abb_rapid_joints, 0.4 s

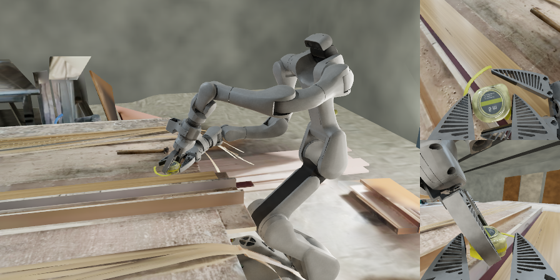R joints -72 5 0 -98 -10 -12 36, 524 -23 125, 82 56 -14, 56 -83 0, 105. L joints -7 22 73 -71 -69 69 -5, 524 -18 126, 32 -34 -88, -74 -67 0, 85. Base. Camera 904 1520 821, -32 -88 -34, -94 34 0
T_ROB_R: MoveAbsJ [-72.0,4.8,0.2,-97.9,-9.5,-12.3,35.8], vmax, fine, tool0;
T_ROB_R: g_MoveTo 104.8;
T_ROB_L: MoveAbsJ [-6.8,22.5,72.6,-71.1,-69.2,69.3,-5.4], vmax, fine, tool0;
T_ROB_L: g_MoveTo 84.6;
Set_base [0.0,0.0,0.0];

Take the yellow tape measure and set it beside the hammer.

T_ROB_R: MoveAbsJ [-72.0,4.8,0.2,-97.9,-9.6,-12.3,35.8], vmax, fine, tool0;
T_ROB_R: g_MoveTo 65.0;
T_ROB_L: MoveAbsJ [-6.9,22.5,72.8,-71.1,-69.5,69.2,-5.4], vmax, fine, tool0;
T_ROB_L: g_MoveTo 43.6;
